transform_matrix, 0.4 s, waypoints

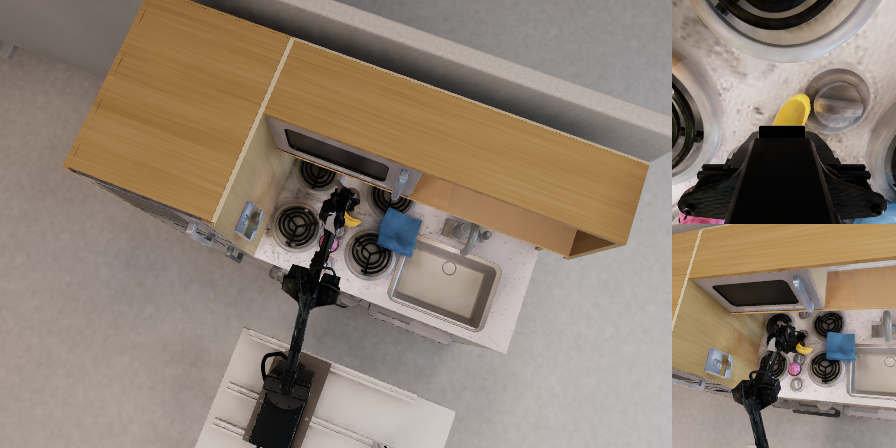R 429 28 89, 0 0 -100, 71 -71 0, 24. Camera 171 -56 1433, 16 6 -98, 33 -94 -1
matrix: 0.707 0.707 0.001 0.429 0.707 -0.707 0.000 0.028 0.001 0.000 -1.000 0.089; gripper: 0.024

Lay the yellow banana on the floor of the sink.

matrix: 0.783 0.622 0.015 0.404 0.622 -0.783 -0.002 -0.013 0.011 0.011 -1.000 0.156; gripper: 0.000
